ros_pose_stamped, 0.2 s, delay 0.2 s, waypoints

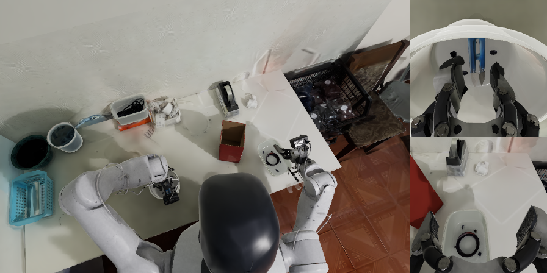R 455 -352 188, 93 24 -28, 26 -97 1, 120. L 336 231 27, -9 -3 -100, -29 96 0, 36. Camera 42 48 1188, 42 -3 -91, -9 -100 -1
right_pose: {position: {x: 0.4546, y: -0.3517, z: 0.1883}, orientation: {x: -0.791, y: -0.107, z: -0.598, w: 0.072}}
right_gripper: {position: 0.1202}
left_pose: {position: {x: 0.3361, y: 0.2306, z: 0.0267}, orientation: {x: 0.146, y: -0.988, z: 0.008, w: 0.046}}
left_gripper: {position: 0.0358}

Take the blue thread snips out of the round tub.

left_pose: {position: {x: 0.3350, y: 0.2303, z: 0.0139}, orientation: {x: 0.147, y: -0.988, z: 0.006, w: 0.045}}
left_gripper: {position: 0.0345}
